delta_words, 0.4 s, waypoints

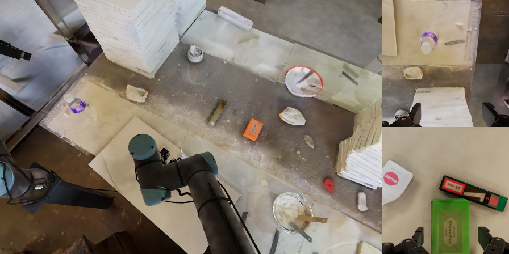R -137 850 187, 0 100 1, -61 0 -79, 81. L -545 494 485, 23 88 42, -88 0 47, 87. Camera 907, 0 91 41, 100 0 0

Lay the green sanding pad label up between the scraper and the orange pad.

R right 1 down 23 near 1 tipaway 0 open 1
